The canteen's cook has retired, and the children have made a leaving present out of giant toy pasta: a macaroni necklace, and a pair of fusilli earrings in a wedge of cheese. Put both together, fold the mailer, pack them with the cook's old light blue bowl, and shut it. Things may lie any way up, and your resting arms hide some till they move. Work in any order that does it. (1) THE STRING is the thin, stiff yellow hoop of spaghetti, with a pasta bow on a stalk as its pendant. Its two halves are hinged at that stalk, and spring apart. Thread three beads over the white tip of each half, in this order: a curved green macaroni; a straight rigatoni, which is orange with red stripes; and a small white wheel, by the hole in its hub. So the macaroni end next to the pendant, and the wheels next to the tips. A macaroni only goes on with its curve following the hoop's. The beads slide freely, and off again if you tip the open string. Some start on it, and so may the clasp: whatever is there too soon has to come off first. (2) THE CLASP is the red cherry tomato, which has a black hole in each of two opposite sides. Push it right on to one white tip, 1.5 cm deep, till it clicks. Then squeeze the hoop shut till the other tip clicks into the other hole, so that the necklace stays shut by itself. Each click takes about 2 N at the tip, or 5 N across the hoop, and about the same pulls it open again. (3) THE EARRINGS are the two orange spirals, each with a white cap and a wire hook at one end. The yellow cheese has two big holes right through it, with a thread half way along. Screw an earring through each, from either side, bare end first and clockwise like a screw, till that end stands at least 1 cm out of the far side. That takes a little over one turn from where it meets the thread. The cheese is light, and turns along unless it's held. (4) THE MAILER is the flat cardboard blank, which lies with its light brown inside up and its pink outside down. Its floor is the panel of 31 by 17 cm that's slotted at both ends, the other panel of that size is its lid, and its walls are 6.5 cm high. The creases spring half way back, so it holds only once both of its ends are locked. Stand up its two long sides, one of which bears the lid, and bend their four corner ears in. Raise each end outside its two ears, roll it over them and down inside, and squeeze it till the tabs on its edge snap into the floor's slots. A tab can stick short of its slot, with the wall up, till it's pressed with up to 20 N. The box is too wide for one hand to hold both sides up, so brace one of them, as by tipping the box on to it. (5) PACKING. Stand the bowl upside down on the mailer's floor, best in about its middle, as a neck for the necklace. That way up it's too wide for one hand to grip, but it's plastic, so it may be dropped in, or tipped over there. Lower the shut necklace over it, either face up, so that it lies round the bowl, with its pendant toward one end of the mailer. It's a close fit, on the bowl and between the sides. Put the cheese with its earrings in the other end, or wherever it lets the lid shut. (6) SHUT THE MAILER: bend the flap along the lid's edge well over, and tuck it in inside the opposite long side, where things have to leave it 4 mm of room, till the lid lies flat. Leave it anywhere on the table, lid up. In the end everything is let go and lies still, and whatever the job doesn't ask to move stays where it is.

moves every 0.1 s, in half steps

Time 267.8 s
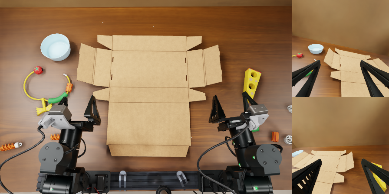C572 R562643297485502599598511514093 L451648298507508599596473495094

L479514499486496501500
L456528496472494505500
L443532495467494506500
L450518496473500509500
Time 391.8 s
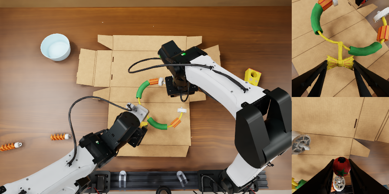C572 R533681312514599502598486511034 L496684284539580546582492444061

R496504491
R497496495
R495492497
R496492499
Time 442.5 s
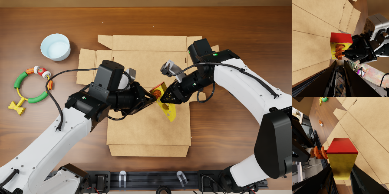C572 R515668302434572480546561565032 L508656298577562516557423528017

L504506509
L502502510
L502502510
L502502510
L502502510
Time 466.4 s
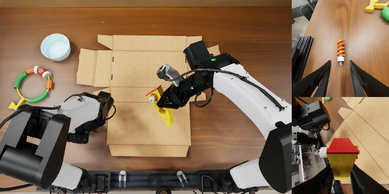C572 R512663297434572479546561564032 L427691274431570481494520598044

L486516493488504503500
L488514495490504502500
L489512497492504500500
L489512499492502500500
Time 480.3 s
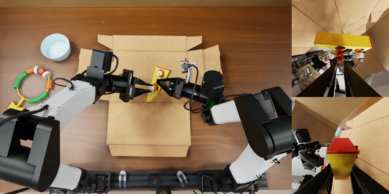C572 R512672320411523539538585537032 L506664311591542504517456588017

L498500500500498500507
L498498499500498500516
R503504503 L499494494499502496510
R503506503 L499492494507498511506
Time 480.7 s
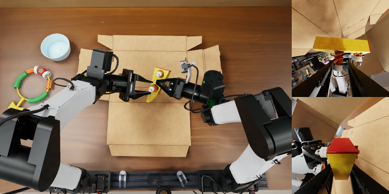C572 R511671319410522537536585539032 L506665312590544505516456588035

R503506505 L500492492513496526500
R503506505 L501486496521494536500
R503506505 L499472506532492539500
R503504505 L499470513535492541500
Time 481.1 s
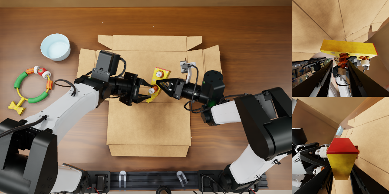C572 R512671319410522537536585539032 L506668310579561510522457588035

R503504505 L499468513535492541500
R503504503 L499468513535492543500
R501504504 L497468513535492543500
R501504504 L495468514533492543500
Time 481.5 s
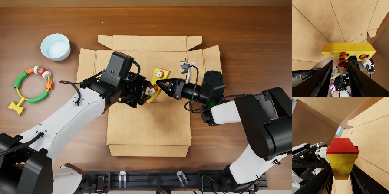C572 R512671319410522537536585538032 L506668310563575520529454584035

R501502504 L495468512533492541500
R503502503 L497468511533490541500
R503502503 L494468510531490542500
L492468510523492527500
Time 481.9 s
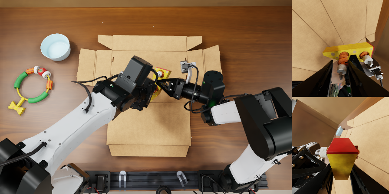C572 R512671319410522538537585538032 L506667309540586533541452578035

L493468512517494512500
L495470512511496503500
L496470509508496500500
L498470509508498498500
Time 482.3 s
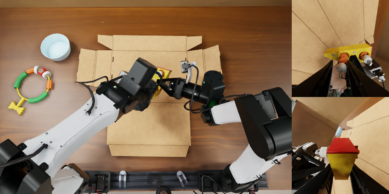C572 R512671320411522539538585538032 L505667310535587536542451577035

L499470506507498496500
L501472506505498495500
L501476506505500495500
L503484505
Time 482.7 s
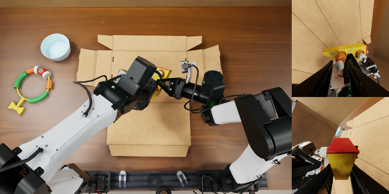C572 R512671320411522539538585538032 L505664310535585538541449576035

L500494502
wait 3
L505502503
L510504506
L508504506500502500474
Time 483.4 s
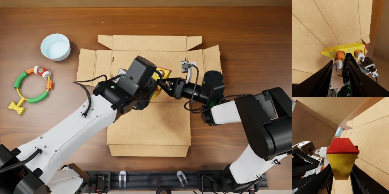C572 R512671320411522539538585538032 L506663311536585539541448575028

L505506505502504501474
L503510503500504502488
L502512501499504502491
R498500499 L502512501515542521491
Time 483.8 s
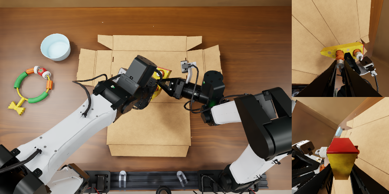C572 R512671320411522539538585538032 L506663311536585539543448574018

R498498499 L502510501534580539492
R498496499 L502510501548612554490
R498494499 L502512501555628563490
R499496496 L502510501559638566490
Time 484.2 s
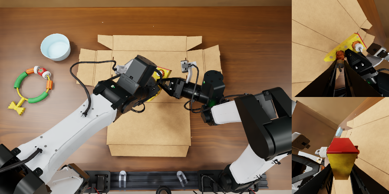C572 R512671320410522539537585538032 L506663311536585539581451532018

R499494496 L502508501560640568490
R497492497 L502508501560640568490
R497492497 L502508501562640567490
R497492497 L503506503562640567490
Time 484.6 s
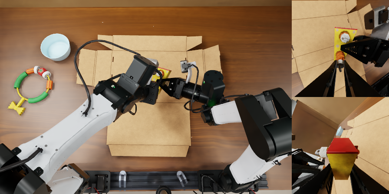C572 R512670319410522538536585538032 L507663310536585539589480460018

R497492497 L501506504562642569490
R499490496 L501506504562642569490
R497490497 L503506503562642569490
R499490496 L501506504562640569490
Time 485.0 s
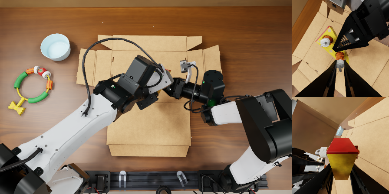C572 R511670319410522537537585538032 L507664309537585539543521412018

R499492496 L501506504562640569490
R499490496 L503506503562640569490
R499492496 L501506504562640569490
R501492496 L503506503545604551490
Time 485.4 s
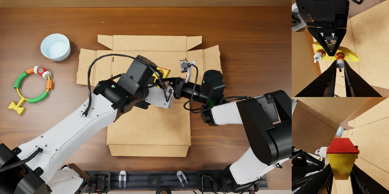C572 R511669319410522538537585538032 L506664309537584539480548415018

R501494496 L503506503528564532490
R501496496 L501506504514532517490
R501496496 L501506504509518510490
R501496496 L501506504504510507490
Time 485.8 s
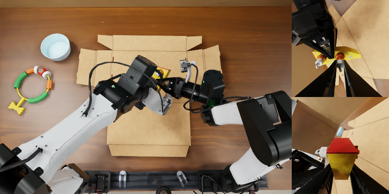C572 R511669319410522538537585538032 L506664309537584539453553430018

R501496496 L501506504503506505490
R501498496 L501506504
R499500494 L500508502
R499498494 L500508500
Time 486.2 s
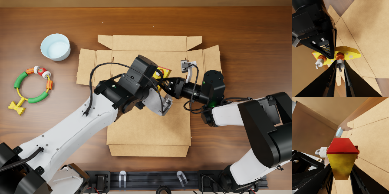C572 R511669319411523540538585537032 L507664309537584539450554432018

R497498495 L498506500
R497496495 L498504500
R495496497 L498504500
R497496497 L496502501
R497496497 L498502500
R498496499
R498496499
hold
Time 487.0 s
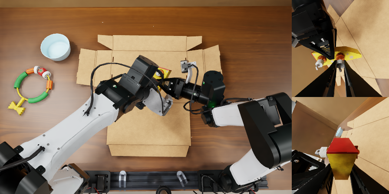C572 R511669319411523540538585537032 L507665309537584539450553432018

R498496499
hold
hold
hold
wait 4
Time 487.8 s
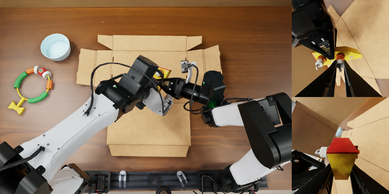C572 R511669319411523540539585537032 L507665309537584539450553432018

L498502500500502502523
L498502500501504504523
L500500500484466483515
R506508509498506499490 L507496494466430461500
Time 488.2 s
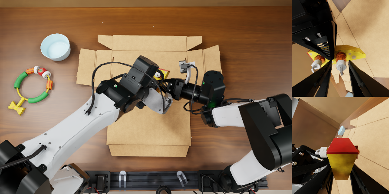C572 R510667317409521536536585539032 L505666310533585541452552429039

R507510513497508497490 L507494494453396444500
R507510513497508497490 L509494494445380435500
R507508513500508498490 L507494494442372432500
R507506511500506498490 L509494494440368430500
